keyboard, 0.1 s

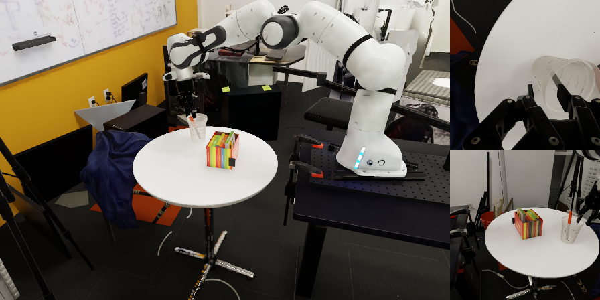R -154 570 1279, 16 98 -15, 69 -22 -69, 40. Camera 681, 0 51 86, 100 0 0

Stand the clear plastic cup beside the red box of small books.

> f2
